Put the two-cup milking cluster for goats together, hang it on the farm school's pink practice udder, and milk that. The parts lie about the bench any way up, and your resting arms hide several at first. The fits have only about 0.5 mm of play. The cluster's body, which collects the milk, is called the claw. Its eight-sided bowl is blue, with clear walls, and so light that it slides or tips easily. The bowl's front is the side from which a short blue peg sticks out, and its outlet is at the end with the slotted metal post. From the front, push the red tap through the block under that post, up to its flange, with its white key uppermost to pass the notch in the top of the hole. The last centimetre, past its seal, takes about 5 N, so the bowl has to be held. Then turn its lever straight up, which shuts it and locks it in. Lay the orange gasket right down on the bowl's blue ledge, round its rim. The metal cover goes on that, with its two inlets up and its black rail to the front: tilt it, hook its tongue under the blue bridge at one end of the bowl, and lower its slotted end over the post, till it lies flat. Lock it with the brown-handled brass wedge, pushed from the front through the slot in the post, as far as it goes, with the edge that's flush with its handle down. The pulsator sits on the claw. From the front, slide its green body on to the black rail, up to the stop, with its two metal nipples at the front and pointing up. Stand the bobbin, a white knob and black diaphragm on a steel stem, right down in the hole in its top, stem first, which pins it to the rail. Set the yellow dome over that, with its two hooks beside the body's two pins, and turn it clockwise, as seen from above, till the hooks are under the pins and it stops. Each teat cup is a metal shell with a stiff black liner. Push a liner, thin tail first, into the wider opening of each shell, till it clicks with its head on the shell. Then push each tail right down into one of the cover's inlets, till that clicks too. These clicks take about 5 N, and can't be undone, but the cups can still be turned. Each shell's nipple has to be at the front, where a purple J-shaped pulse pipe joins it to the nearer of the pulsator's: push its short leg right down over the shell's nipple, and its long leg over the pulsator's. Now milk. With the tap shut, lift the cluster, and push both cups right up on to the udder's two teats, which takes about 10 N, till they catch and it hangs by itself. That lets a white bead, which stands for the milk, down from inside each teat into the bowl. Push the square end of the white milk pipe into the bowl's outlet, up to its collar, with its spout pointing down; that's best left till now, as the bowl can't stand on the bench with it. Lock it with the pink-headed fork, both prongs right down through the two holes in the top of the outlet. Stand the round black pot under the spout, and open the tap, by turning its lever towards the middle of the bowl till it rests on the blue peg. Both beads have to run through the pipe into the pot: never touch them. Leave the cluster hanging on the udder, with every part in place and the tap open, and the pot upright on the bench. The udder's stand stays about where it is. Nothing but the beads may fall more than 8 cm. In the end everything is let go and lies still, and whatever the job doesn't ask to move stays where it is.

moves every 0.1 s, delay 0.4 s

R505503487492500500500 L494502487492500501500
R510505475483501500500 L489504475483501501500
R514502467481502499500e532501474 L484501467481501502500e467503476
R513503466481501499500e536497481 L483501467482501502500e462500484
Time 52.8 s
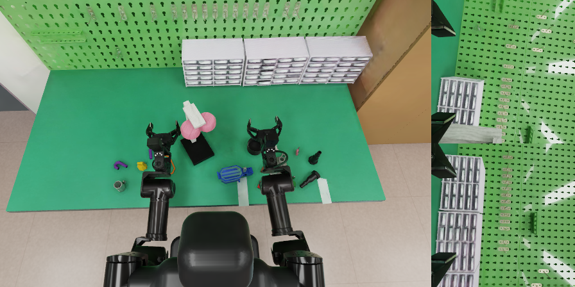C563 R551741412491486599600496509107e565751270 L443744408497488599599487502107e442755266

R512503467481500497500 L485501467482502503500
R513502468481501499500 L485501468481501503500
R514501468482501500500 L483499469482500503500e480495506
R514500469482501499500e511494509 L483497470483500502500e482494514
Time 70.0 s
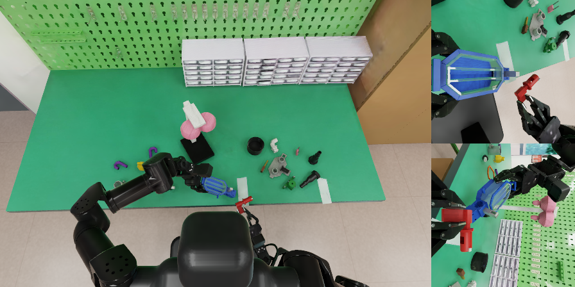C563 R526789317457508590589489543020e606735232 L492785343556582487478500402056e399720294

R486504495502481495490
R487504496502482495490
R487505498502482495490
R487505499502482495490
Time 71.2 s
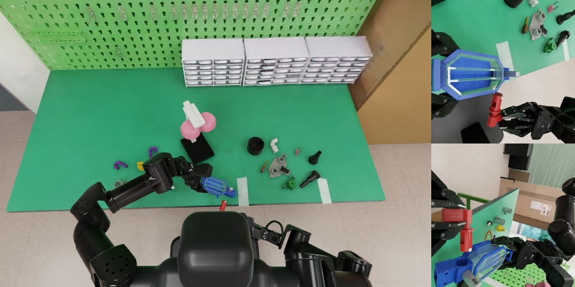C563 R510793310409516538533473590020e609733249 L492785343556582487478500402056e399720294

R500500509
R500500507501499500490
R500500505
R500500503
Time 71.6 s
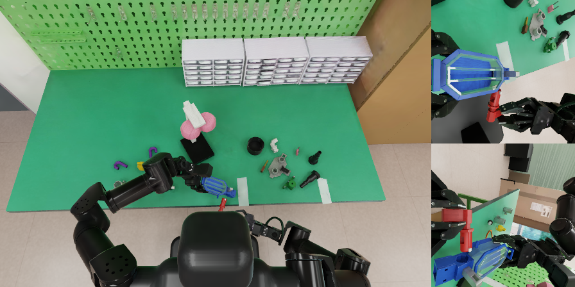C563 R510794313408516537532473591020e609734251 L492785343556582487478500402056e399720294

hold
hold
hold
R502502502500500499490
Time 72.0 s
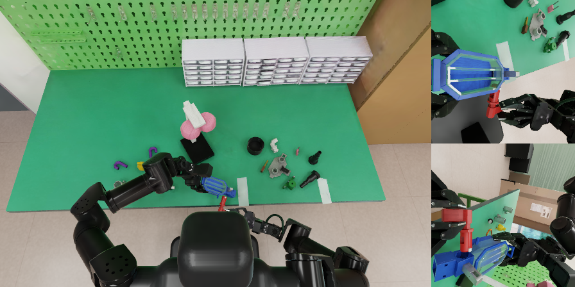C563 R510794315408516536531473591020e608734252 L492785343556582487478500402056e399720294

R504504503500501497490
R505503506
R504500507
R502502506
R500504503
R498503501
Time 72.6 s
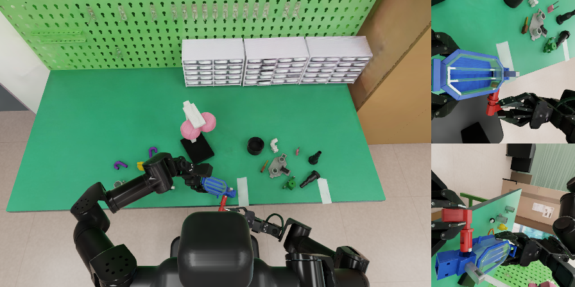C563 R511795316409518537531472591020e608734252 L492785343556582487478500402056e399720294

R499503501498499500490
R501500500495498501490
R502498500494498501490
R502497500493498501490
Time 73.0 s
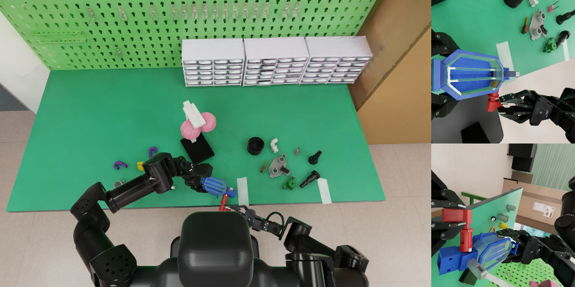C563 R512795318409518537531472591020e608734253 L492785343556582487478500402056e399720294

R502497500493497501490
R502497500493497501490
R503496501493498501490
R503495501493498502490
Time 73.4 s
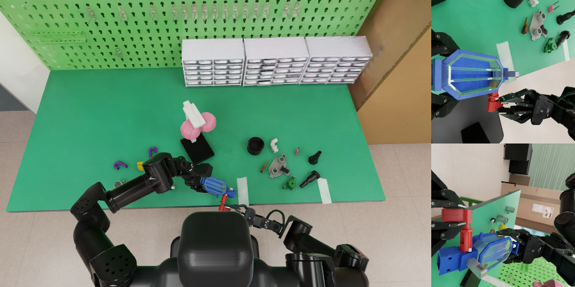C563 R512795318408519533529479593020e608734254 L492785343556582487478500402056e399720294

R503495501493497502490
R502496501495498501490
R502497501497498500490
R502496501497498500490
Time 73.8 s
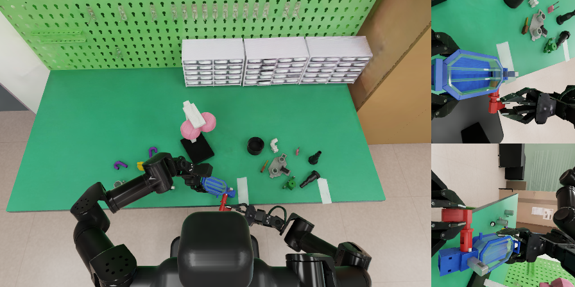C563 R512793318406520528526489596020e610732255 L492785343556582487478500402056e399720294

R502496501497499500490
R501497501
R501498501
hold
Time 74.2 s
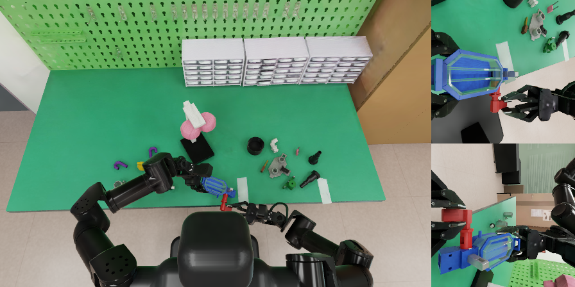C563 R513792318405520523523497597021e611731256 L492785343556582487478500403056e399720294

hold
hold
hold
R502499507
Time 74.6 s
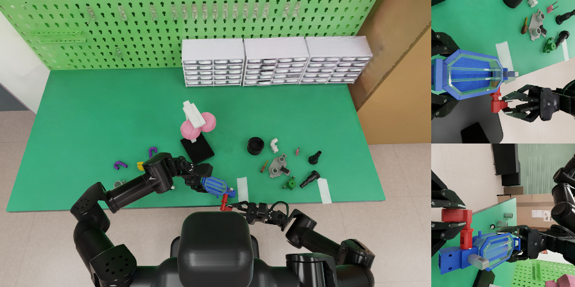C563 R513791318405521522522499597020e611730256 L492785343556582487478500403056e399720294

R503499512
R503500516
R504500516
R505499517 L501501497
R505499515 L501501495
R505499515 L501501495
R506499515 L501501494
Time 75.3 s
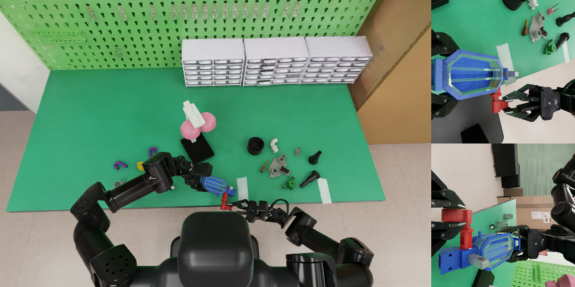C563 R513791320404521520520499598020e611731258 L491785344556582488479501402056e399720294

R506499516 L501501494
R506499516 L501501494
R503500509 L500501497
R502501506 L500501498
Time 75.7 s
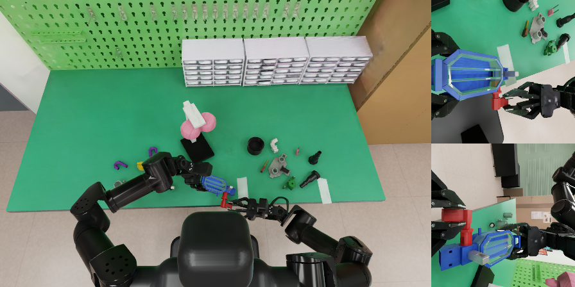C563 R514791322404521520520499598020e610731259 L491785344556582489479501402056e399720294

R502501505
R502500505
R501500504
R501500504
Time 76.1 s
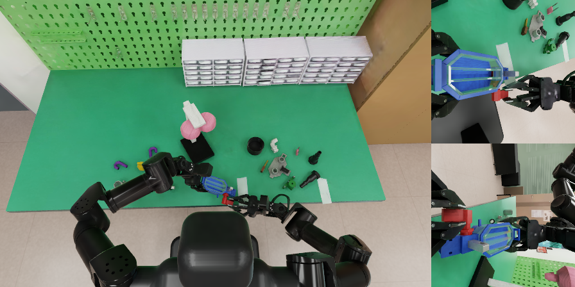C563 R515791325405521521522499598020e609731260 L492785343556582488478500402056e399720294

R501500504
R501500503
hold
hold
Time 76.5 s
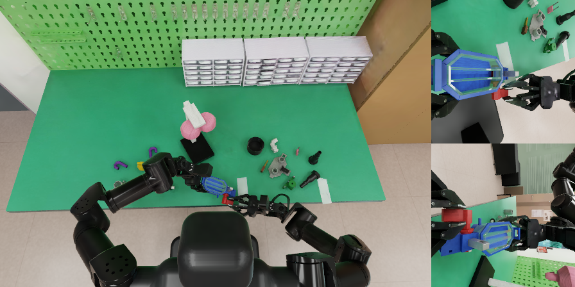C563 R515791326405521521522499598020e609732260 L492785343556582487478500402056e399720294

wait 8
R500499501498500493490
R500498500496500485490
R501495499496499481490 L502499499
R502494498496499481490 L503499499
R501494499497499481490 L502499499
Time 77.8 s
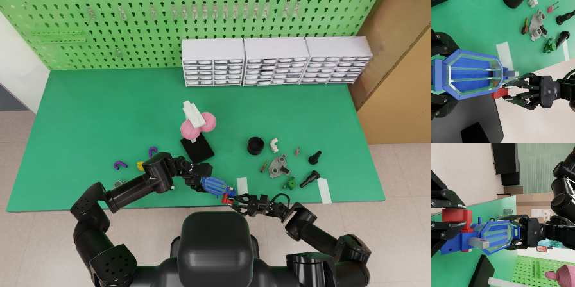C563 R515791326405522522522499597020e610731260 L491785343556582487478500402056e399720294

R501494499497499482490 L502499499
R500495500497499482490
R499495500497499482490
R498495501497499481490
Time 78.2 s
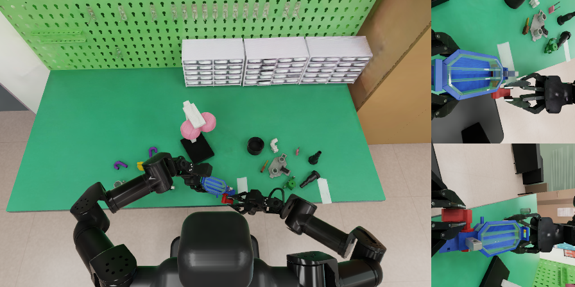C563 R514790326414547520522500597020e616722263 L491785343556582487478500402056e399720294

R497495501497499481490
R496495502497499482490
R496495502497499482490
R496497502499499489490
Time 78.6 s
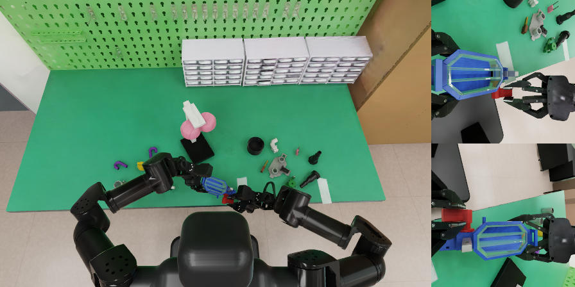C563 R515788326429569516522500598020e617718268 L492785343556582487478500403056e399720294

R497498503501499497490 L499500502
hold
hold
hold
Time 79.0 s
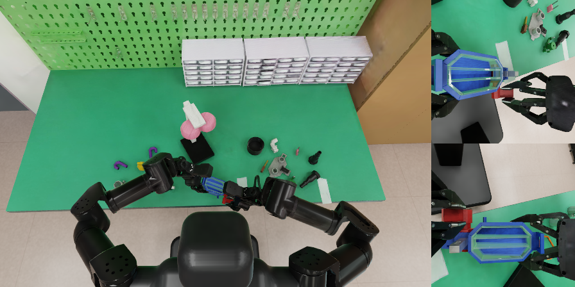C563 R514787326448585511522500598020e611720279 L492785343556582487478500403056e399720294

hold
R500500500501499500514
R500500500500500500509
R501500499500500500506
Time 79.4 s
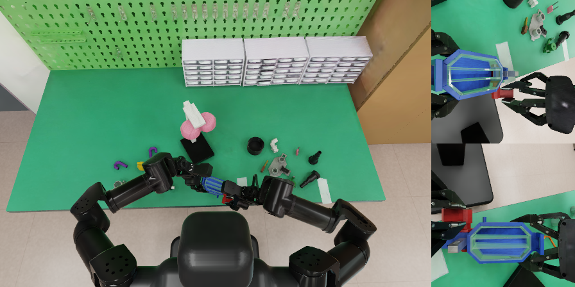C563 R514787326449585512522500598020e609720280 L492785343556582487478500402056e399720294

hold
R501501499
R501502499
R501502498501500506500
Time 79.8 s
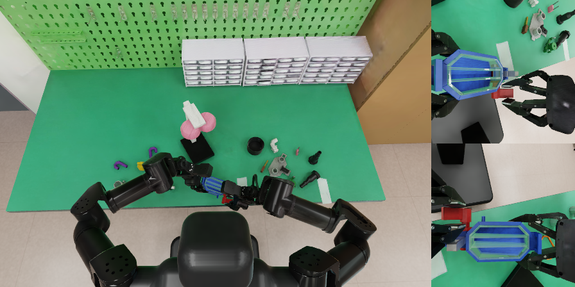C563 R513787327449585512521499598028e610720280 L492785343556582487478500403056e399720294

R501502498502500514500
R507506497502501515500
R509507496502501515500
R509507496501501515500
R509508496501501515500
R507508496502501515500
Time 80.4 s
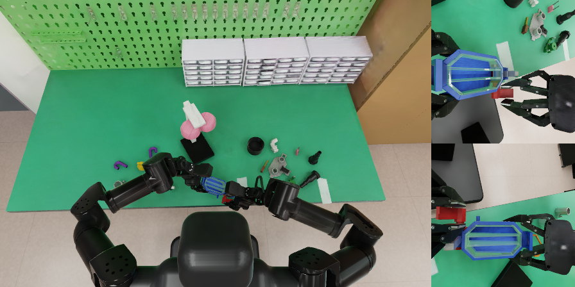C563 R512785327437577515520498598028e613719275 L492785343556582487478500402056e399720294

R507508496502501515500
R506508496501501516500
R504507497501501516500
R503506497502501516500
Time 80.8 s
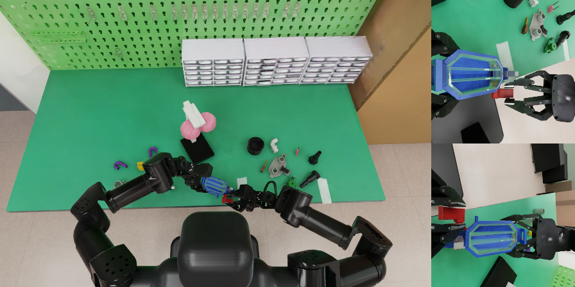C563 R513785327421559518521498598028e618718266 L492785343556582487478500402056e399720294

R502505497502500517500
R501506498500500510480
R498505498498501503480
R498500500499501501486
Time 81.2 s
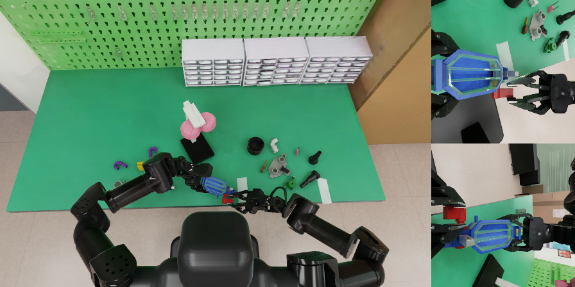C563 R515786327410538520521499598028e617722261 L492785343556582487478500402056e399720294

R499499500499501501488
R499499500500500501488
R499499500500500501488
hold
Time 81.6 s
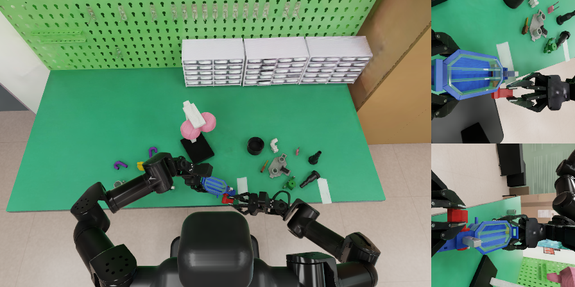C563 R516787326406528520521500598020e613727260 L492785343556582487478500402056e399720294

hold
hold
hold
R498499500499500493490
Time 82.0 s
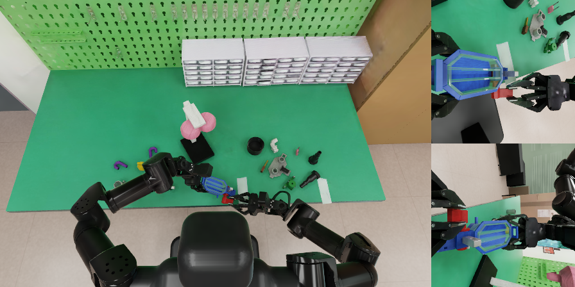C563 R516787326406527521522501598020e614727260 L492785343556582487478500402056e399720294

R498498500498500486490
R499494501498499483490
R499493501498499483490
R499493502498499483490
R499493502498500483490
R498494502497500483490
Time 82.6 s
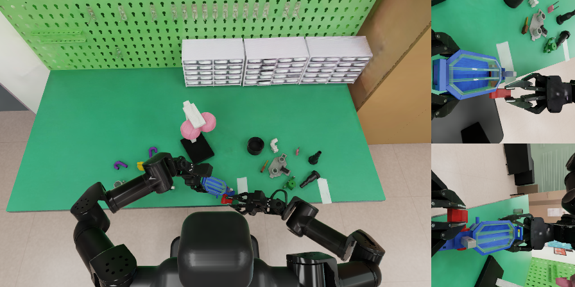C563 R514788326410539520522501597020e616723261 L492785343556582487478500402056e399720294

R498494502497499483490
R497494504497499483490 L498500501
R496495504498500483490 L498500502
R495495504498500483490 L498501502
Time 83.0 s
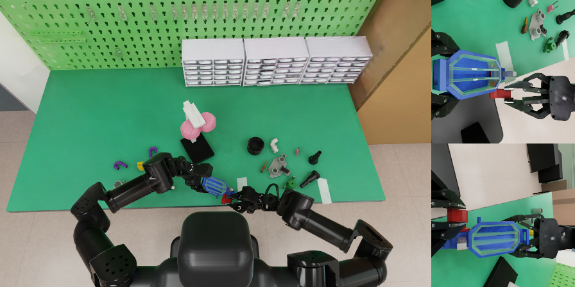C563 R514786326423561518522500597020e618718265 L492785343556582487478500403056e399720294

R495496504497499484490 L498501502
R497496504499499491490 L498500502
R498497504501499497490 L498500501
R501499502
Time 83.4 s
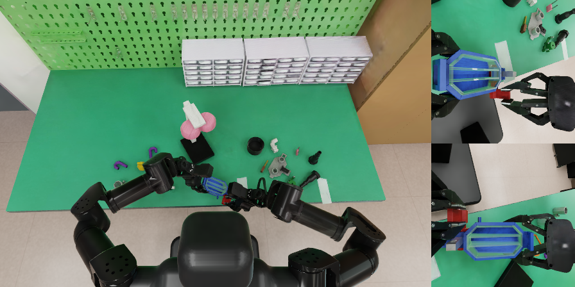C563 R512785326440579514522500597020e613719274 L492785342556581486477500403056e399720294

hold
hold
hold
hold
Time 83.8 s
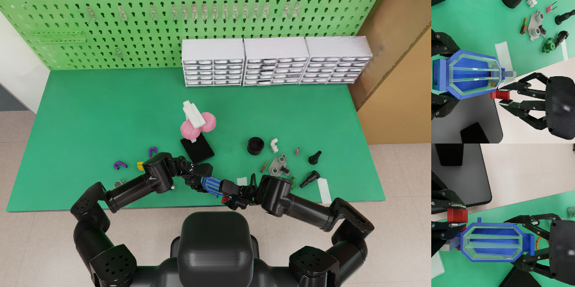C563 R511785326449585512522500598020e608721281 L492784343556581487478500403056e399720294

R501500501500500500514
R501500501500501500510
R501500501500501500507
L503498500
R500501498 L503498500
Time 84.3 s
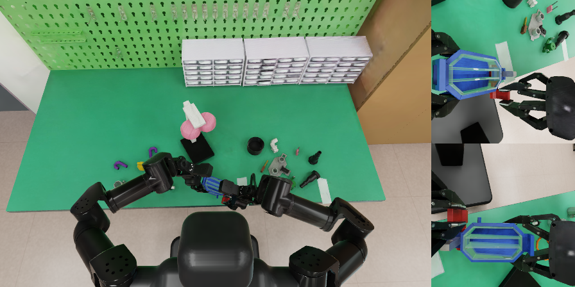C563 R511785327449585511521500598021e608721282 L492785343556582487478500403056e399720294

R500501498 L502498500
R506491497 L502499500
R511481496
R515476498
R515475499
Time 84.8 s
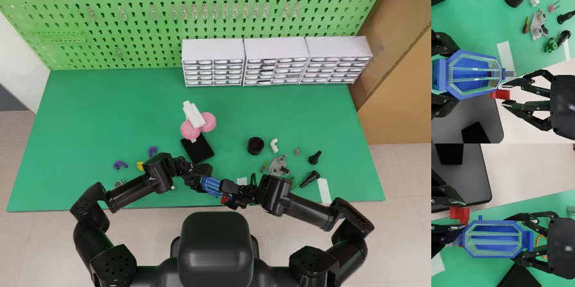C563 R512784327449585512522499598029e608721281 L491785343556582487478499402056e399720294

R510485500
R504494501
L500508499500499493490
L500516497499497485490
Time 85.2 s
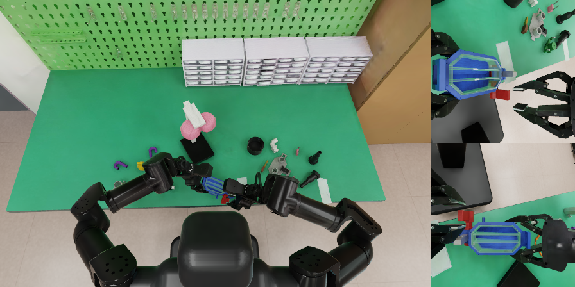C563 R516778325449585511522500598029e611718280 L492785343556582487478500403056e399720294

L494525494496493483490
L494526494496491484490
L496526494496490485490
L496525494496490487490
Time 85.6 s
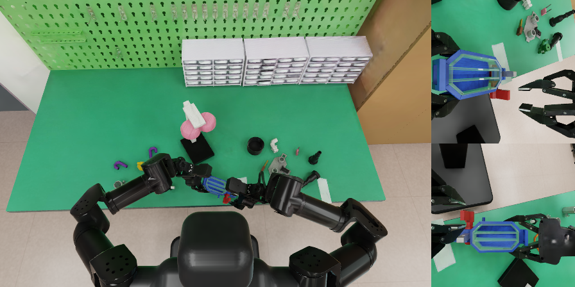C563 R517775325449585512522499598029e613716279 L493786343563577488478502403056e399722292

L497518495497493492490
L499513495498494495490
L501510498499494495490
L500512496498495496490
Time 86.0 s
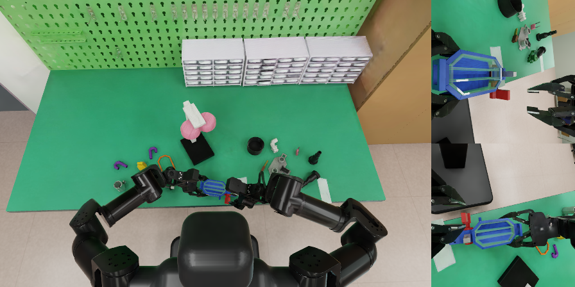C563 R517775325449585512522499598029e613716279 L492794341580560494491503400056e397728283

L500511497498496497490
L500506498499498497490
L500505499
L500506499
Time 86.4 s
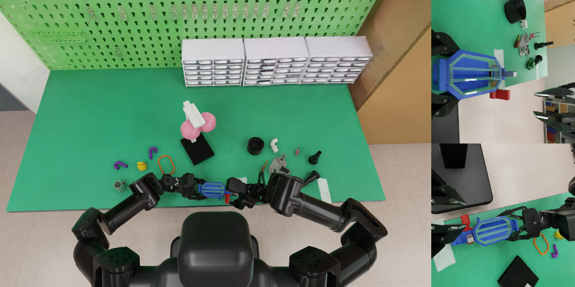C563 R517775325449585512522499598029e613716279 L492800340585553500500501400056e397732279

L501507499
L501507499
L501505498
L501502498
